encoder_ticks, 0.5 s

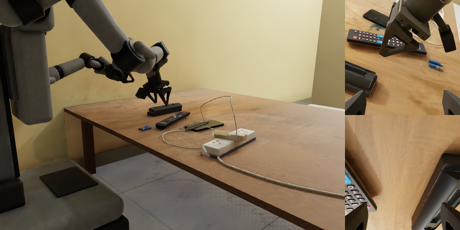R joints -29 20 -35 -94 -87 -60 -64, 506 -18 78, 35 8 -93, -20 98 1, 61. L joints 7 24 17 -115 9 35 -93, 452 165 166, 16 -96 -24, -91 -24 33, 63. Camera -258 -1025 341, 62 75 -25, 77 -64 0
1722,2273,1645,975,1054,1369,1321,61,2130,2320,2246,734,2150,2452,984,63

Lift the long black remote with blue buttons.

1761,2396,1687,884,1004,1287,1445,62,2130,2320,2246,734,2150,2452,984,64
